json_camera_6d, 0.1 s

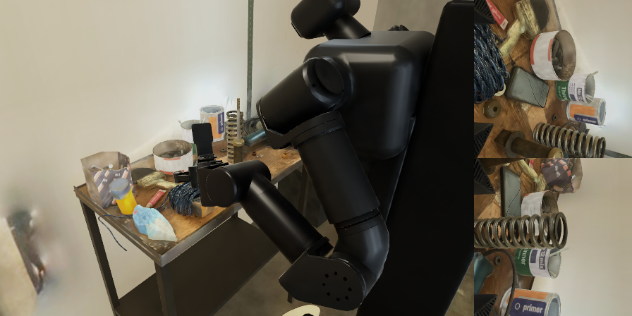R 114 -133 1235, -95 22 23, 9 -50 86, 103. L -111 41 959, -22 -2 97, 97 -14 22, 103. Camera 648, 0 -87 -49
{"right": {"position": [0.114, -0.133, 1.235], "rotation": [-0.302, -0.840, -0.452, 0.090, -0.497, 0.863], "gripper": 0.103}, "left": {"position": [-0.111, 0.041, 0.959], "rotation": [-0.128, -0.991, -0.046, 0.966, -0.135, 0.219], "gripper": 0.103}}

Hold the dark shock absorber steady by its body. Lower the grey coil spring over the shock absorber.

{"right": {"position": [0.093, -0.132, 1.233], "rotation": [-0.257, -0.845, -0.470, 0.043, -0.496, 0.867], "gripper": 0.103}, "left": {"position": [-0.088, 0.036, 0.977], "rotation": [-0.104, -0.993, -0.050, 0.980, -0.111, 0.167], "gripper": 0.103}}
